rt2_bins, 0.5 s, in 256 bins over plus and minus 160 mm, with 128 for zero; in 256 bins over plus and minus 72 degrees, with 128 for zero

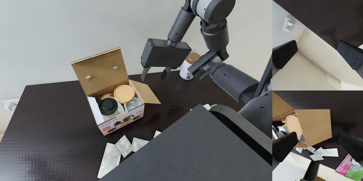R 396 -314 189, 10 27 -96, -30 -91 -29, 86. L 527 380 180, 22 0 -98, -97 -15 -21, 86. Base. Head -35 55. Camera 137 -47 601, 48 -33 -81, -57 -82 0

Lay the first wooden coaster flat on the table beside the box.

0 154 224 116 120 146 63 0 128 128 128 128 128 128 0 128 128 128 128 128
